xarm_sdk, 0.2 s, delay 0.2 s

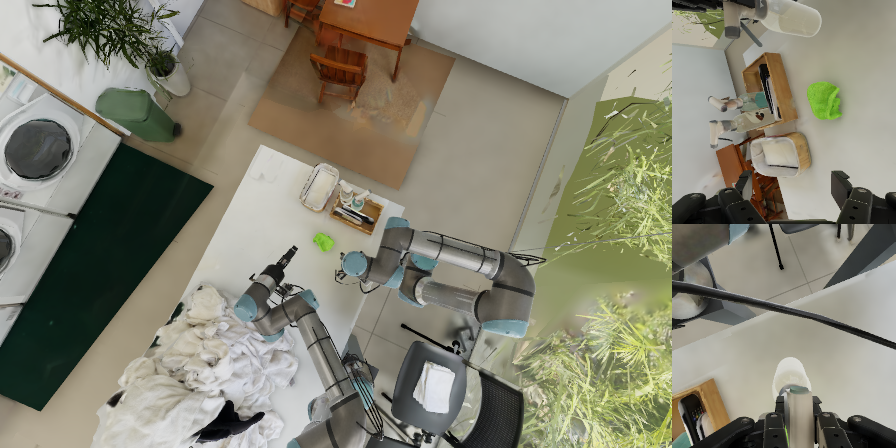R 259 -123 260, -1 0 -100, 32 95 0, 24. L 488 -57 305, -3 -72 -69, 24 67 -70, 74. Camera 300 -69 1551, 7 -14 -99, -89 -46 0
right.set_servo_cartesian([258.9, -123.3, 259.5, -179.7, -0.2, 161.5])
right.set_gripper_position(232)
left.set_servo_cartesian([488.4, -57.3, 305.2, -134.6, 8.9, 169.1])
left.set_gripper_position(715)

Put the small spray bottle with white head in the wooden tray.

right.set_servo_cartesian([259.6, -124.1, 262.2, -179.8, -0.1, 161.6])
right.set_gripper_position(0)
left.set_servo_cartesian([488.3, -57.4, 305.0, -134.6, 8.9, 169.1])
left.set_gripper_position(721)
